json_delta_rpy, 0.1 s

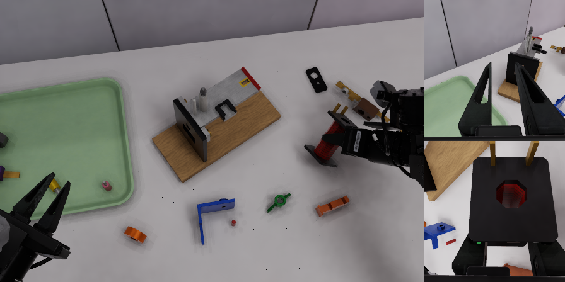R 362 -215 63, 47 56 -68, -1 -77 -64, 32. L 283 229 257, 82 -58 0, -58 -82 0, 22. Camera 71 47 912, 36 -5 -93, -14 -99 0

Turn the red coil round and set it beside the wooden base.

{"right": {"position": {"x": -0.6, "y": 1.7, "z": 0.5}, "rotation": {"roll": -1.0, "pitch": -2.6, "yaw": 3.1}, "grip": 0.00}}
